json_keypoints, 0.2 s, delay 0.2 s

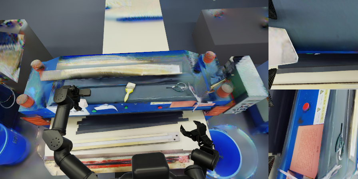R 380 -338 310, 79 20 -57, 26 -97 1, 95. L 564 445 323, 2 -7 -100, -100 1 -2, 95. Camera 78 48 1450, 46 -1 -89, -5 -100 -1
{"right": {"points": [285.0, -362.6, 379.0, 365.4, -282.8, 309.3, 395.0, -393.5, 311.0]}, "left": {"points": [562.0, 454.0, 442.7, 507.0, 445.7, 321.9, 621.6, 444.4, 324.2]}}

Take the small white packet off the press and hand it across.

{"left": {"points": [561.2, 455.8, 457.2, 527.7, 447.3, 336.9, 599.1, 446.5, 338.3]}}
